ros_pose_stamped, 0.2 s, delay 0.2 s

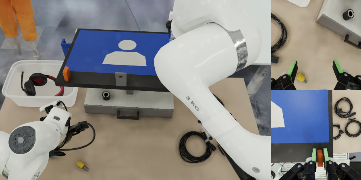R 463 -161 464, 22 0 -98, -3 -100 0, 14. L 431 193 139, 49 -12 -86, 34 -88 32, 79. Camera 24 -54 1009, 58 2 -82, 3 -100 0
right_pose: {position: {x: 0.4625, y: -0.1605, z: 0.4640}, orientation: {x: -0.994, y: 0.017, z: -0.109, w: 0.000}}
right_gripper: {position: 0.0136}
left_pose: {position: {x: 0.4314, y: 0.1926, z: 0.1391}, orientation: {x: 0.942, y: 0.212, z: 0.233, w: 0.118}}
left_gripper: {position: 0.0787}

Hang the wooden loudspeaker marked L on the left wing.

right_pose: {position: {x: 0.4595, y: -0.1606, z: 0.4649}, orientation: {x: -0.994, y: 0.017, z: -0.107, w: 0.000}}
right_gripper: {position: 0.0000}
left_pose: {position: {x: 0.4589, y: 0.1923, z: 0.1528}, orientation: {x: 0.924, y: 0.121, z: 0.353, w: 0.090}}
left_gripper: {position: 0.0781}
